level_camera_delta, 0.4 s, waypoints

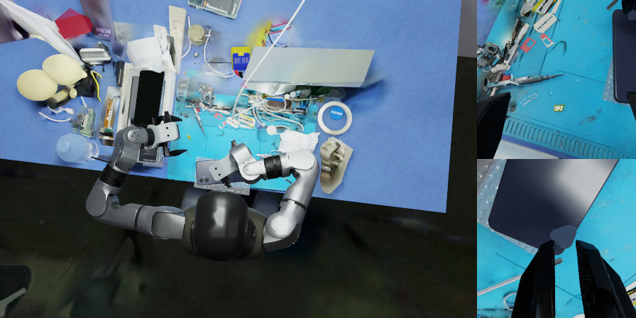R -3 1356 42, -7 100 -4, -51 0 86, 13. L -161 1282 115, 70 71 11, 17 -2 -99, 82. Camera 1409, 0 100 4, 100 0 0

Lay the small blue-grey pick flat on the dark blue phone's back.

R475511479500502498497 L500500500
